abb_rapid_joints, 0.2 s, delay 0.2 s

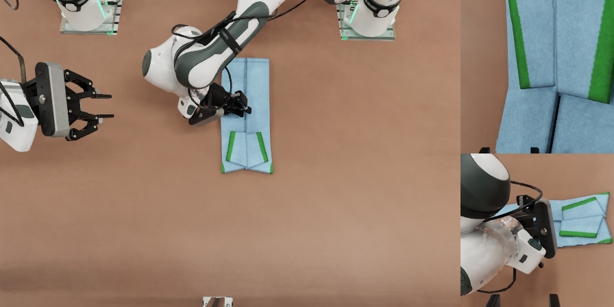R joints 4 20 9 -82 36 86 -80, 554 -244 390, -36 58 -73, 92 10 -37, 39. L joints -59 65 0 -50 24 74 -61, 406 64 70, 6 73 -68, -2 -68 -74, 33. Camera 873 28 1040, -32 -1 -95, -2 100 0
T_ROB_R: MoveAbsJ [3.8,19.9,8.7,-81.9,36.3,86.1,-80.3], vmax, fine, tool0;
T_ROB_R: g_MoveTo 38.7;
T_ROB_L: MoveAbsJ [-59.5,65.0,-0.1,-50.3,24.4,74.2,-61.4], vmax, fine, tool0;
T_ROB_L: g_MoveTo 32.6;

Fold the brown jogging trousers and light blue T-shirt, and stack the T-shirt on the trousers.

T_ROB_R: g_MoveTo 38.3;
T_ROB_L: MoveAbsJ [-59.1,66.0,-1.2,-43.7,24.9,71.4,-56.5], vmax, fine, tool0;
T_ROB_L: g_MoveTo 32.4;
